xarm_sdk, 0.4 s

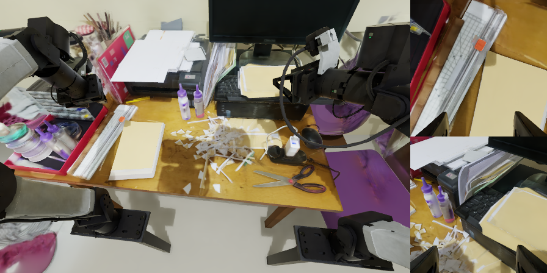R 320 -149 284, 71 60 -36, 64 -77 -1, 63. L 297 396 203, 42 16 -90, 35 -94 0, 51. Camera -83 0 562, 59 10 -80, 10 -99 -5
right.set_servo_cartesian([320.4, -149.3, 283.9, -178.2, -68.7, 38.1])
right.set_gripper_position(546)
left.set_servo_cartesian([296.6, 395.6, 203.5, -179.8, -26.4, 20.4])
left.set_gripper_position(444)

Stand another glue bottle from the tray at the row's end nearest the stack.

right.set_servo_cartesian([320.4, -149.3, 283.9, -178.5, -68.7, 38.4])
right.set_gripper_position(555)
left.set_servo_cartesian([232.6, 510.6, 194.7, -180.0, -24.9, 15.4])
left.set_gripper_position(451)
